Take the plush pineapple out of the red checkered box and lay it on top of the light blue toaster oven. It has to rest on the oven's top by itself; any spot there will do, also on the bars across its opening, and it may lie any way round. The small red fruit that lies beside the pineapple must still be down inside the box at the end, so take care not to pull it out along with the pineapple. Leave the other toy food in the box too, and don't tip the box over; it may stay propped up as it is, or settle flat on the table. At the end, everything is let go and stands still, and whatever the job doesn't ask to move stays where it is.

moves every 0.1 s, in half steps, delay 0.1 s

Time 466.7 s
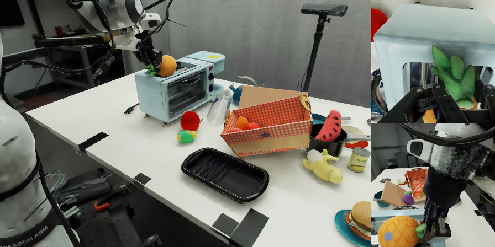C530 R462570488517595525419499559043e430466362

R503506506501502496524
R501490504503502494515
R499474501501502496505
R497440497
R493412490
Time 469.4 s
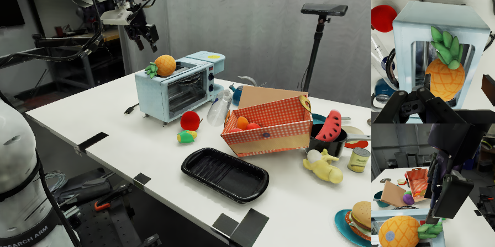C530 R460549485519595525420500560070e423462354

hold
hold
hold
hold
hold
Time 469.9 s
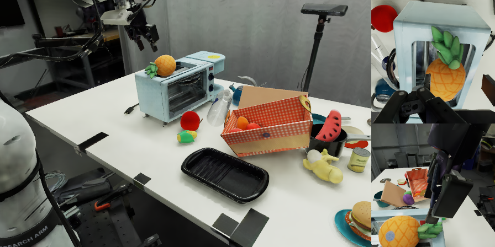C530 R460549485519595525420500560070e423462354

hold
hold
hold
hold
hold
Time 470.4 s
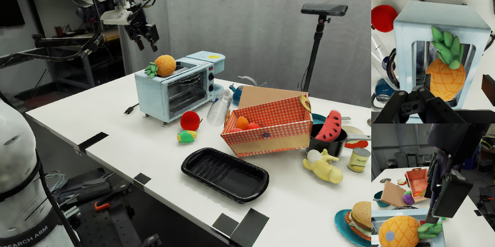C530 R460549485519595525420500560070e423462354

done
